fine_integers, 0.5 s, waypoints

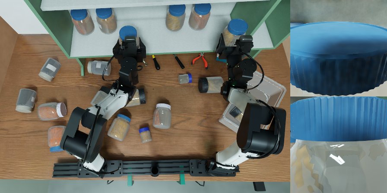R 515 -321 289, 99 -2 15, -2 -100 0, 85. L 507 107 283, 100 6 0, 6 -100 0, 84. Camera 22 34 916, 35 1 -94, -1 -100 -2
51530,-32099,28920,20357,-209,23656,8540,50652,10686,28308,-21886,-633,-21877,8444

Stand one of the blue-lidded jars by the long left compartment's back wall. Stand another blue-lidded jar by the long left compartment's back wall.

61538,-31827,28350,20480,-356,23464,6826,60061,11006,28614,-21939,-351,-22068,6789
